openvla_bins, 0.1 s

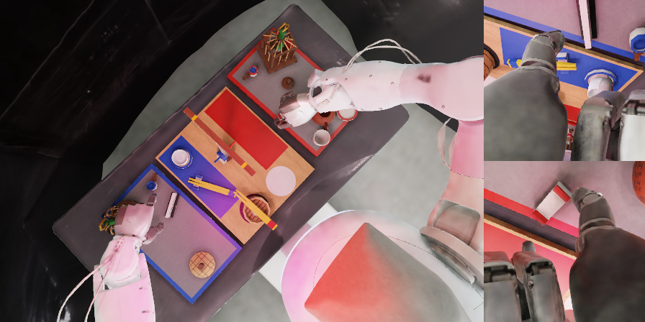R 155 -166 957, -18 -28 94, 90 -43 4, 67, tips -56 -56 201, -55 -138 201, -25 -78 96, -5 -80 91, 13 -87 81. L -259 158 849, 0 8 100, -30 -95 8, 62, tips -54 60 199, -53 133 199, -27 76 99, -5 79 94, 13 84 84. Camera 1010, 0 -9 -100

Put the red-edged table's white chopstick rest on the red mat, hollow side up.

128 128 128 128 128 128 178 128 128 128 128 128 128 128 128 128 128 128 128 128 128 128 128 128 128 128 128 128 171 128 128 128 128 128 128 128 128 128 128 128 128 128 128 128
